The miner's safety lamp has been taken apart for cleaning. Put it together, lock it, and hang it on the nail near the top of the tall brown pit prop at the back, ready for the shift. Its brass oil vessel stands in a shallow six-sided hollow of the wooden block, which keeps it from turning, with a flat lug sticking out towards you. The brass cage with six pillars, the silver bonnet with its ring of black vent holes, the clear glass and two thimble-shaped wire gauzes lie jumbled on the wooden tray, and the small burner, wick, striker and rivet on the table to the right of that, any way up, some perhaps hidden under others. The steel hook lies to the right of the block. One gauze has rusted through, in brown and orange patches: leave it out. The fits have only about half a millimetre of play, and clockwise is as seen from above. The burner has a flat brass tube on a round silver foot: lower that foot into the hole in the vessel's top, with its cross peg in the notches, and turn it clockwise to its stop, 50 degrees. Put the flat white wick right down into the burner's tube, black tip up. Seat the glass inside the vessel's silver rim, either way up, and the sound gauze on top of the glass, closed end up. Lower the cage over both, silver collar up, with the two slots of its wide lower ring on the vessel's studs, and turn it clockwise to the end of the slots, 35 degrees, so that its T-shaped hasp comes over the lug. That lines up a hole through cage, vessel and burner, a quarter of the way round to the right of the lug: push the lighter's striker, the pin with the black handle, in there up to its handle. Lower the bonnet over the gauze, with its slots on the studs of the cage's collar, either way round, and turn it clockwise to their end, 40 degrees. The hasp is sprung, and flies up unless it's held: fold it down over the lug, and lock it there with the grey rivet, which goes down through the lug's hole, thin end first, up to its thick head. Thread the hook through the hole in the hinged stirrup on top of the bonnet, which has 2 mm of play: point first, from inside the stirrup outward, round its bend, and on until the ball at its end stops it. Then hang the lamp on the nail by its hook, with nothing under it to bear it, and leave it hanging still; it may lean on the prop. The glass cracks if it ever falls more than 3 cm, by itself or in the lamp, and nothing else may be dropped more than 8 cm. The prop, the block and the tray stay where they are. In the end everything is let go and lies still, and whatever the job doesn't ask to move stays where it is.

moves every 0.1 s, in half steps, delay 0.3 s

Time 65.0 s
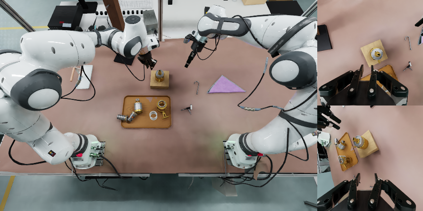C570 R548691394469589465536545582050e620589316 L480686386515599501589487457028e399579297

R537518445508462502494 L418490450491466479500
R539520442508460502494 L415488451490466476500
R539518446509462500494 L424488456490470476500
R540518444508460502500 L417488456490470476500
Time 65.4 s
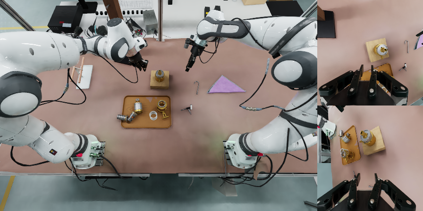C570 R548694387471587461517545588050e620588316 L467684381525597500594476475028e390573288

R540518444510458503500 L412486456490468476500
R540516449510462503500 L422488459491472479500
R541520443509458505500 L447490468494482485500
R543524439510452506500 L471492477499490490500
